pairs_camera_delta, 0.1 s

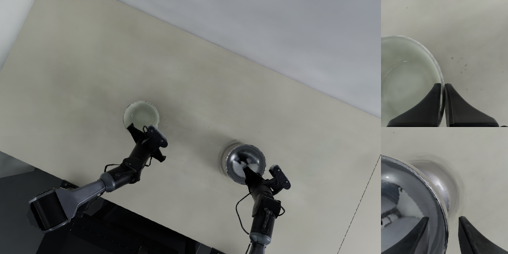R 222 180 1194, 5 -19 98, 55 82 13, 29. L -131 19 1230, 19 -50 84, 66 70 27, 4. Camera 1327, 0 -3 -100

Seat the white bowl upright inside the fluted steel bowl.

R: position x=+4 y=+9 z=-31 rotation rx=+0.9 ry=+0.5 rz=+1.0 grip=+1 | L: position x=+8 y=+3 z=-37 rotation rx=+0.0 ry=+0.3 rz=+6.7 grip=-4
